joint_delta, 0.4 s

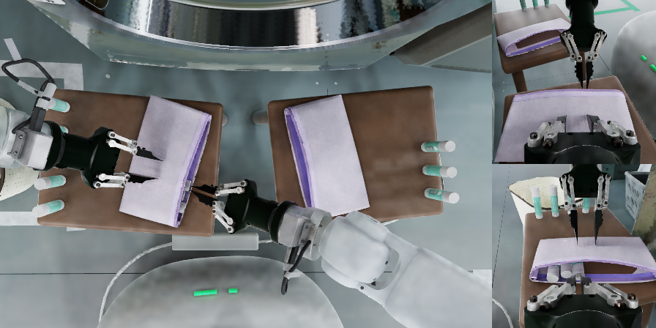R joints -19 41 -51 103 41 -13 -14, 386 47 266, 24 80 -55, 96 -28 0, 6. L joints 0 -39 53 -78 -30 -6 66, 424 113 287, -20 -68 -71, -96 29 0, 30. Camera 452 -2 956, -3 -6 -100, 0 -100 6

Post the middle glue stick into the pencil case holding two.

R580415495584444420420530 L500500500500500500500499
